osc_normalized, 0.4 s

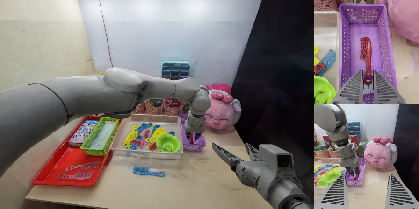R 216 -256 205, 94 1 -35, 1 -100 0, 119. L 408 -174 37, 25 -10 -96, -13 -99 6, 28. Base. Camera -116 24 608, 84 1 -54, 1 -100 0

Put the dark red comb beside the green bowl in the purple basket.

[0.000, 0.000, 0.000, 0.000, 0.000, 0.000, -0.98, -0.118, 0.094, 0.445, 0.074, 0.024, -0.204, 0.54, 0.000, 0.000, 0.000]
